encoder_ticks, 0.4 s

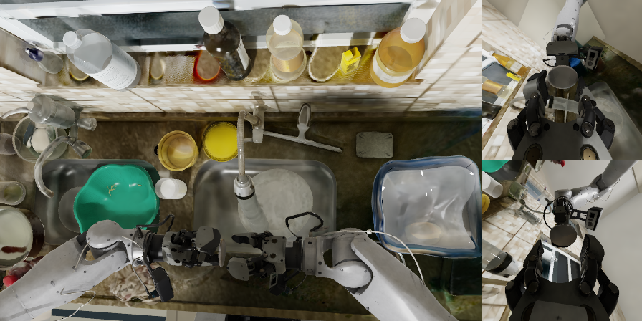R joints 36 -27 -34 -118 -127 36 -20, 340 -22 336, 0 100 0, -71 0 71, 73. L joints -48 -38 52 -117 44 -3 47, 341 9 335, -1 -100 0, -71 1 -71, 52. Camera 450 -194 1290, 9 16 -98, 3 -99 -16
2453,1740,1658,706,599,2457,1817,73,1507,1615,2639,717,2548,2019,2585,52

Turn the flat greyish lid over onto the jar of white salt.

2448,1716,1664,703,596,2446,1842,73,1507,1615,2639,717,2548,2019,2585,51
